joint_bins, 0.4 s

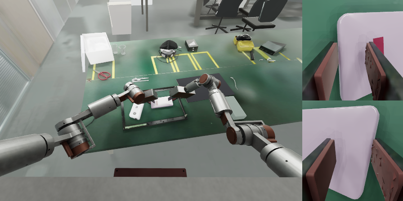R joints 145 -90 -93 -33 32 76 -16, 665 -152 32, 21 49 -85, 27 -86 -43, 30. L joints -126 -103 145 -54 -21 54 -57, 642 -7 27, 34 -40 -85, 1 -90 43, 24. Torso joints 27. Base. Camera 64 0 777, 62 0 -79, 0 -100 1

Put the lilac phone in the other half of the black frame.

128 128 128 130 128 126 127 84 128 128 128 129 128 127 128 67 128 128 128 128
